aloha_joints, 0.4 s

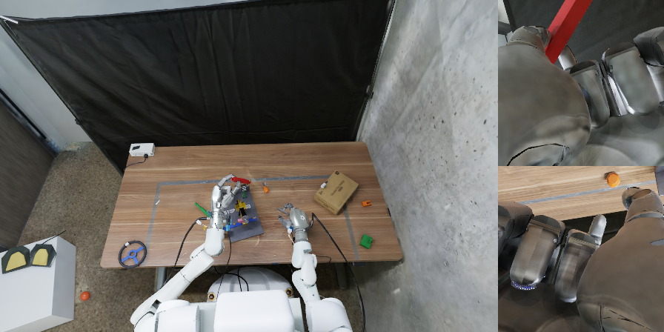R joints -83 -12 -10 -132 -58 -26 10, 488 -164 128, 50 39 -78, -79 58 -21, 28, tips -42 -145 231, -39 -181 233, -13 -144 130, 6 -146 130, 25 -150 123. L joints 55 38 35 -129 -24 0 41, 536 41 375, 50 -83 25, 87 48 -15, 13, tips -33 151 233, -33 171 232, -12 143 138, 9 144 134, 28 149 125. Camera -86 2 1391, 56 -1 -83, -4 -100 -2
[0.954, 0.664, 0.603, -2.246, -0.418, 0.006, 0.722, 0.14, -0.033, 0.151, 0.233, -0.033, 0.171, 0.232, -0.012, 0.143, 0.138, 0.009, 0.144, 0.134, 0.028, 0.149, 0.125, -1.454, -0.209, -0.170, -2.310, -1.006, -0.456, 0.177, 0.29, -0.042, -0.145, 0.231, -0.039, -0.181, 0.233, -0.013, -0.144, 0.130, 0.006, -0.146, 0.130, 0.025, -0.150, 0.123]

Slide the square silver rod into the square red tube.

[0.954, 0.664, 0.603, -2.246, -0.418, 0.006, 0.722, 0.00, -0.033, 0.151, 0.233, -0.033, 0.171, 0.232, -0.012, 0.143, 0.138, 0.009, 0.144, 0.134, 0.028, 0.149, 0.125, -1.403, -0.240, -0.128, -2.269, -1.005, -0.524, 0.326, 0.32, -0.042, -0.145, 0.231, -0.039, -0.181, 0.233, -0.013, -0.144, 0.130, 0.006, -0.146, 0.130, 0.025, -0.150, 0.123]
